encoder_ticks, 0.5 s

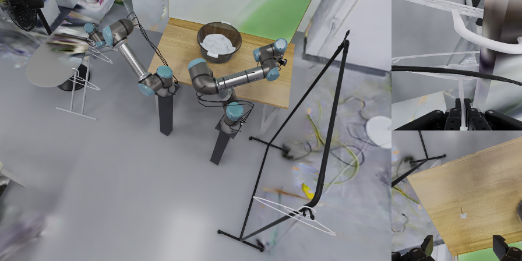R joints 44 -126 112 -95 -71 -42, 372 -355 403, 46 1 -89, 0 100 1, 87. L joints 167 -34 78 -168 -114 -304, 169 1124 -17, 51 40 -76, -31 91 27, 8. Camera -1050 -474 1805, 43 18 -89, 52 -85 8
2551,616,3317,969,1246,1571,87,3943,1658,2940,140,753,-1411,8

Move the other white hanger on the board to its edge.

2551,616,3317,969,1246,1571,87,3943,1664,2938,137,753,-1410,20
